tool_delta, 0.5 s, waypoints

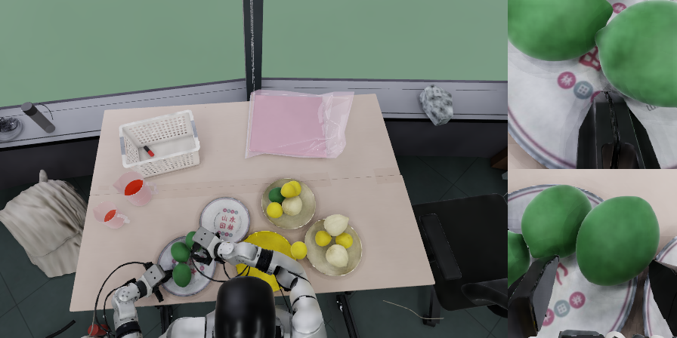R -193 1050 237, -73 63 27, 44 13 89, 71. L -279 1082 155, 62 60 51, 61 3 -79, 0. Camera 1097, -1 90 44, 100 1 0

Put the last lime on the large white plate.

R462594380525493441501 L490505502499497496500
